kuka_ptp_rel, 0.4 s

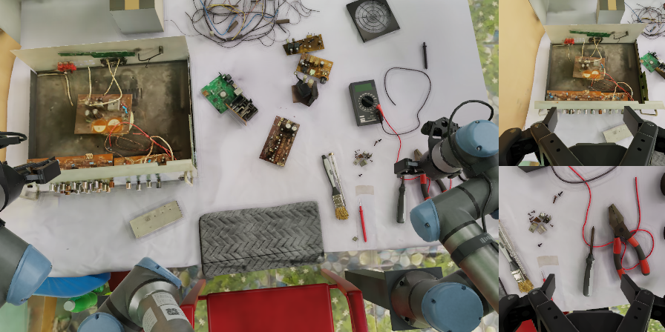R joints -70 -72 -135 -65 94 29, 328 -403 123, -6 5 -100, -16 -99 -4, 88. L joints -44 -53 -111 -84 70 40, 373 468 413, 48 1 -88, 2 -100 0, 88. Camera 171 52 1222, 20 -2 -98, -8 -100 0

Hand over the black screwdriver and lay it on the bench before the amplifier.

R: PTP_REL {A1 0.53, A2 -4.24, A3 -4.40, A4 1.97, A5 2.62, A6 2.45}
